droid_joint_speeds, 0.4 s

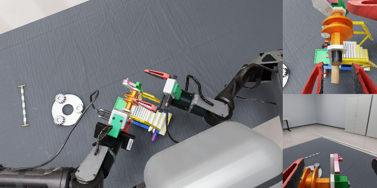R joints 11 142 -28 -116 -69 78, 367 -13 311, 74 67 3, 67 -74 -1, 89. L joints -46 136 -18 41 76 -78, 305 89 283, 48 -51 -71, -73 -68 -1, 33. Camera 217 68 923, 21 -10 -97, -44 -90 0

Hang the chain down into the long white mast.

[0.01, 0.01, 0.00, 0.01, -0.01, 0.00, 0.00, 0.00, 0.00, 0.00, 0.00, 0.00, 0.00, 0.64]
